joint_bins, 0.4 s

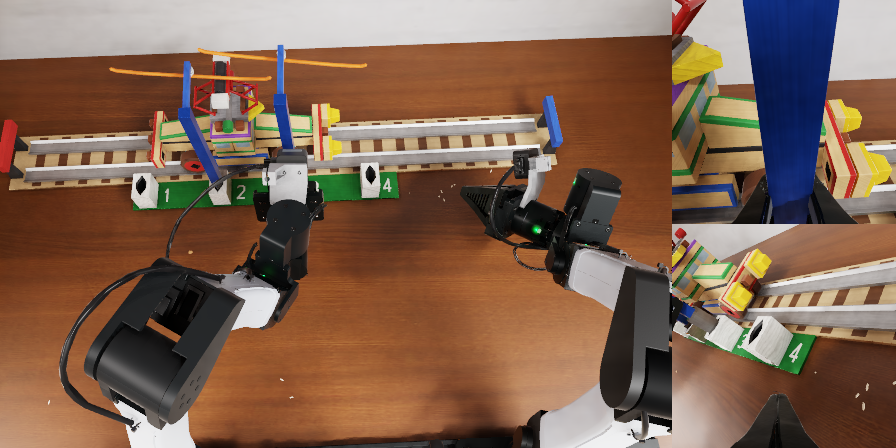R joints -14 101 40 22 -59 6, 393 -200 102, 60 73 -32, 44 -64 -62, 0. L joints -31 112 42 58 -29 -5, 449 78 118, 98 -3 -20, -3 -100 0, 16. Camera 29 22 899, 37 -1 -93, -4 -100 0

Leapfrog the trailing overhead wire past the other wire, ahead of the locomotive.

128 128 128 128 128 128 0 128 142 128 141 127 125 0
